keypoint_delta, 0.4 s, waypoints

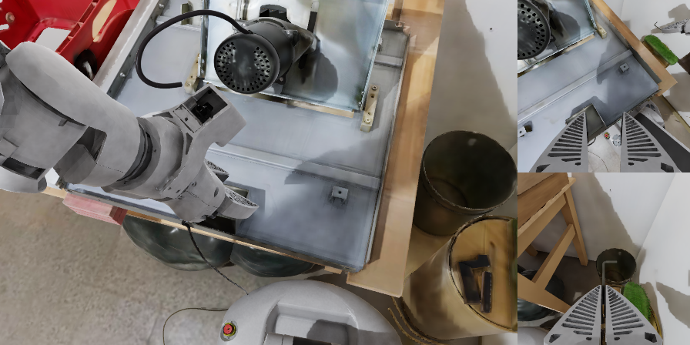R 491 811 257, 4 77 64, 100 0 -7, 4. L -81 526 225, 27 94 22, 64 0 -77, 59. Camera 827, -8 90 44, 100 9 0

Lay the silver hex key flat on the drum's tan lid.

R516615490511501498502501498 L499500501504501496498501503
